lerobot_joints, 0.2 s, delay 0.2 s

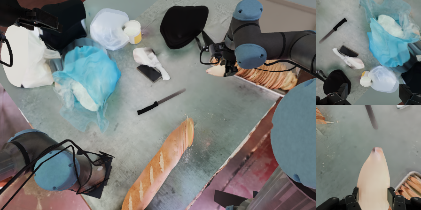R joints 100 -66 104 -128 -90 80, 550 -124 179, 0 0 -100, 94 34 0, 52. L joints 73 -126 113 -102 -82 -16, 369 424 539, 45 1 -89, -2 100 0, 88. Camera 60 -13 892, 35 19 -92, 22 -97 -11
{"right_j1.pos": 100.4, "right_j2.pos": -65.8, "right_j3.pos": 103.7, "right_j4.pos": -128.0, "right_j5.pos": -90.2, "right_j6.pos": 80.5, "right_grip.pos": 60, "left_j1.pos": 73.2, "left_j2.pos": -126.4, "left_j3.pos": 112.7, "left_j4.pos": -102.1, "left_j5.pos": -82.1, "left_j6.pos": -16.1, "left_grip.pos": 100}

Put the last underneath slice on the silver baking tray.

{"right_j1.pos": 98.2, "right_j2.pos": -64.1, "right_j3.pos": 94.6, "right_j4.pos": -120.5, "right_j5.pos": -90.2, "right_j6.pos": 78.2, "right_grip.pos": 60, "left_j1.pos": 73.2, "left_j2.pos": -126.4, "left_j3.pos": 112.7, "left_j4.pos": -102.1, "left_j5.pos": -82.1, "left_j6.pos": -16.1, "left_grip.pos": 100}
